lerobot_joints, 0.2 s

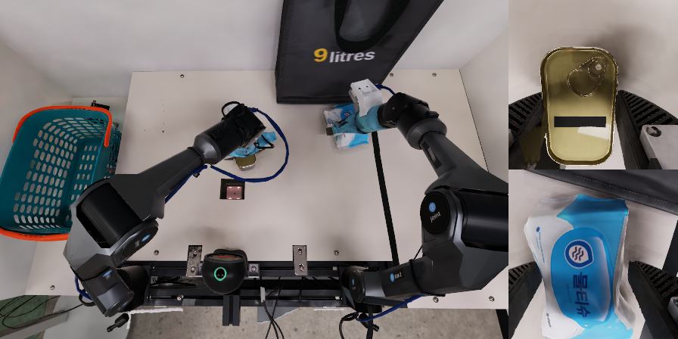R joints -9 107 -69 15 37 -34, 425 -302 174, 36 11 -93, 29 -96 -1, 87. L joints -45 121 -96 9 65 -63, 340 3 180, 16 5 -99, 26 -97 -1, 56. Camera 92 -33 827, 29 1 -96, 0 -100 -1
{"right_j1.pos": -9.2, "right_j2.pos": 106.9, "right_j3.pos": -68.6, "right_j4.pos": 14.9, "right_j5.pos": 36.8, "right_j6.pos": -33.8, "right_grip.pos": 91, "left_j1.pos": -45.2, "left_j2.pos": 121.5, "left_j3.pos": -95.9, "left_j4.pos": 9.1, "left_j5.pos": 65.1, "left_j6.pos": -62.7, "left_grip.pos": 60}

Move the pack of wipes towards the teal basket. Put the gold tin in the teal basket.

{"right_j1.pos": -9.0, "right_j2.pos": 105.3, "right_j3.pos": -69.7, "right_j4.pos": 14.1, "right_j5.pos": 39.3, "right_j6.pos": -32.8, "right_grip.pos": 76, "left_j1.pos": -44.9, "left_j2.pos": 120.2, "left_j3.pos": -97.3, "left_j4.pos": 9.1, "left_j5.pos": 67.2, "left_j6.pos": -61.7, "left_grip.pos": 44}
